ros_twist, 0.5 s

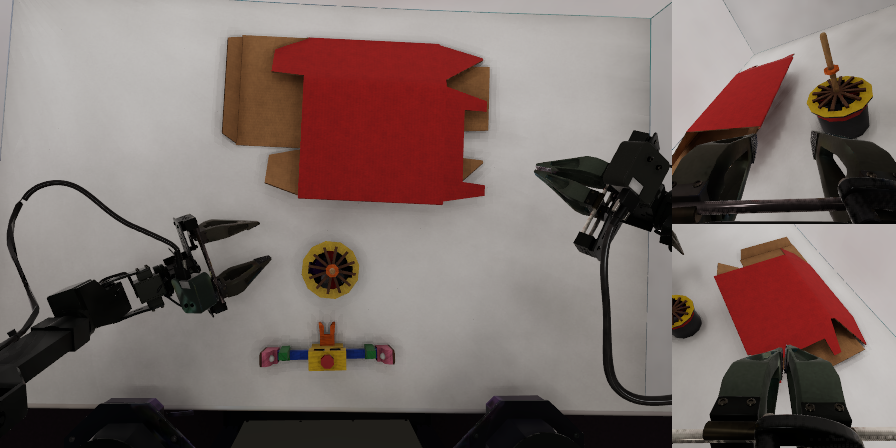R 401 -282 240, 40 66 -64, 87 -50 3, 0. L 321 105 103, 37 -86 -35, -89 -22 -40, 52. Camera 298 -4 854, 7 -1 -100, -1 -100 1

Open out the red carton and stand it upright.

right_twist: {linear: {x: -0.002, y: -0.001, z: -0.001}, angular: {x: 0.01, y: 0.00, z: 0.00}}
right_gripper: {position: 0.000}
left_twist: {linear: {x: 0.040, y: 0.019, z: 0.014}, angular: {x: 0.32, y: -0.35, z: 0.22}}
left_gripper: {position: 0.042}
